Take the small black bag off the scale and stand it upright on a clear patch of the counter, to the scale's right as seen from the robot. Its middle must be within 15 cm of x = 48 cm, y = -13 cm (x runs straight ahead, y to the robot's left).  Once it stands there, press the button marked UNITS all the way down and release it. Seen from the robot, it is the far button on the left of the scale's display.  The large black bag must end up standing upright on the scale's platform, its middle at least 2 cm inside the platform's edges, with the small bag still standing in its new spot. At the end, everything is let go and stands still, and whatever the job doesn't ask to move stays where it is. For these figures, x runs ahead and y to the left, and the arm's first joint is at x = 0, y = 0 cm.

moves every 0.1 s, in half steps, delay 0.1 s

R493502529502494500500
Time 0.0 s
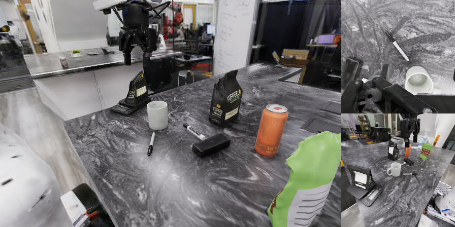C527 R472533389492598480425508566089e419475302

R487506557504490500500
R481508584508486499500
R479508602510484499500
R479508606510484501500
R479506608510484501500
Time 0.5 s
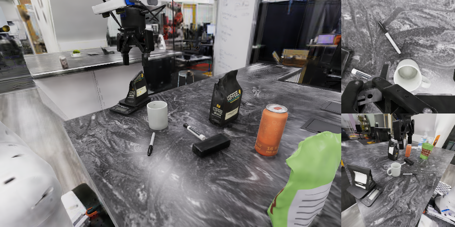C527 R469535400496598482420507559089e421475306

R481506608510484501500
R481504608510484503500
R482504610510482503500
R482504610510482503500
R482504610510482501500
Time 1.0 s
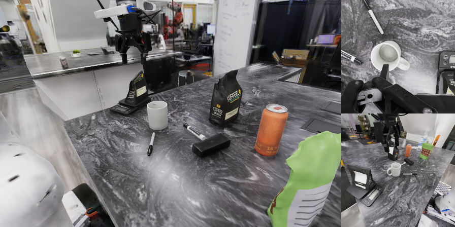C527 R465537416497599487415505552089e426475314

R482504610508482501500
R484504610508480499500
R486504610508480499500
R490504609510480497500
R490504609510480497500
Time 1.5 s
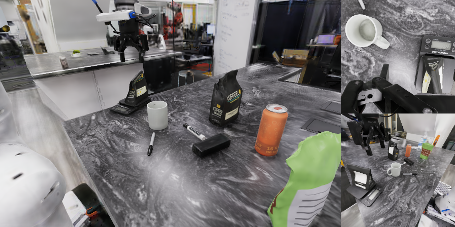C527 R460539435498600492410501543089e431477325

R493504603508482497500
R494502593508482497500
R497502583506484497500
R500500570506486497500
R501498560506490497500
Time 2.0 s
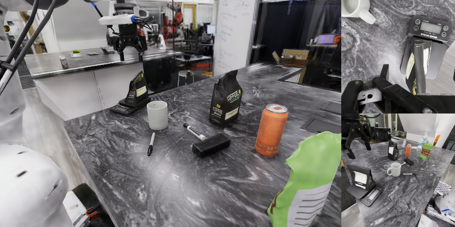C527 R456541450499600496406500534089e435481335

R504496546504492498500
R505496538504492498500
R505496534504492498500
R505496530504494498500
R505498530504494498500
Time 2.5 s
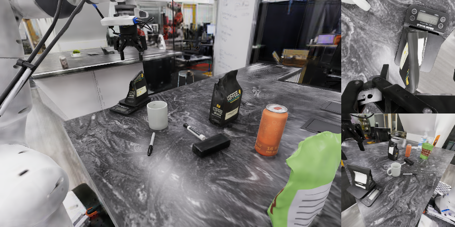C527 R455541457498600498405499530089e437484341

R505498530504494496500
R505500530502494496500
R504498526502494496500
R506498520
R507498513
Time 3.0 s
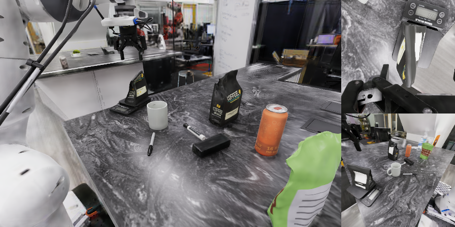C527 R454541460499600499404499528089e437485343

R509496509
R509496507
R508496505
R506496503
hold
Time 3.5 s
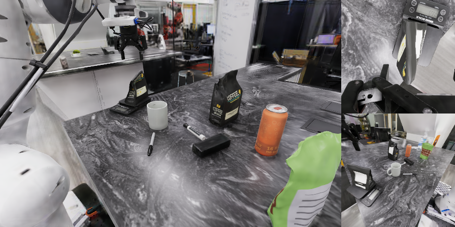C527 R455541461500600500404500527089e438485344

hold
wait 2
R500500496
R500500496
R500500496
hold
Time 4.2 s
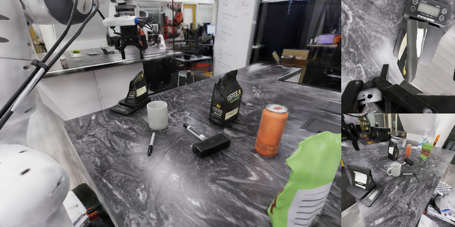C527 R456541462500600500404500527089e438486345

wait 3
R502530498
R506560497500502500500
R506558497
R508576499502502500481
R510586497504504500481
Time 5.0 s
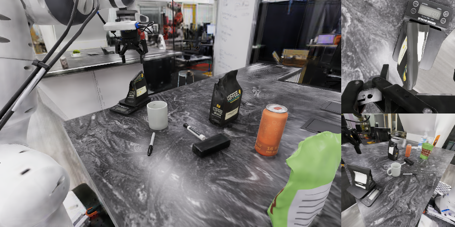C527 R455548461500600497404500526087e438486345

R512582497506504499484
R510586495506504499483
R507580493506504499490
R505562493506504499492
R503554494
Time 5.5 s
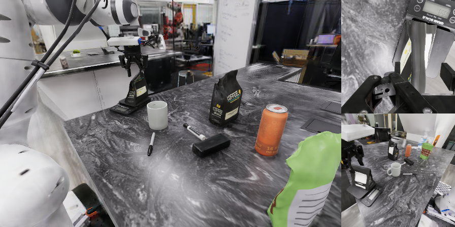C527 R456561462500600498404500527060e439486345

R503546494506504499500
R504534496506504499500
R506522495
R506512495504504500500
R506508497506504499460
